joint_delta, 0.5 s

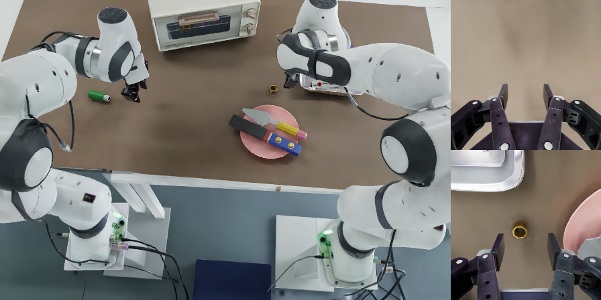R joints -16 -2 39 -130 5 130 115, 472 -180 90, 0 8 -100, -100 8 0, 52. L joints -15 -18 -6 -149 -4 131 91, 389 301 72, -4 0 -100, -97 25 4, 52. Camera -223 -1 1111, 38 1 -92, 7 -100 2

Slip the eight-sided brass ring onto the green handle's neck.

R535593508553380505549501 L550473557465531523573501
